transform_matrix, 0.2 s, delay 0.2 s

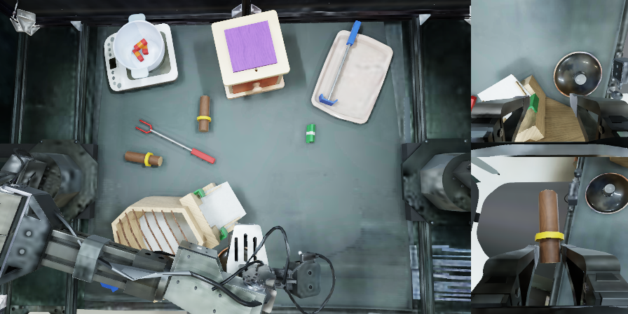R -299 -156 213, -32 44 -84, 95 19 -26, 25. L -146 12 148, -1 1 -100, -100 -2 1, 51. Camera -1 5 702, 9 3 -100, 0 -100 -3
right matrix: -0.043 0.947 -0.319 -0.299 0.878 0.188 0.440 -0.156 0.477 -0.261 -0.839 0.213; gripper: 0.025
left matrix: 0.016 -1.000 -0.015 -0.146 -1.000 -0.016 0.008 0.012 -0.008 0.015 -1.000 0.148; gripper: 0.051

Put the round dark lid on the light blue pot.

right matrix: -0.044 0.946 -0.320 -0.299 0.878 0.189 0.440 -0.156 0.477 -0.262 -0.839 0.213; gripper: 0.000
left matrix: 0.156 -0.988 -0.007 -0.190 -0.988 -0.156 0.002 0.020 -0.003 0.006 -1.000 0.117
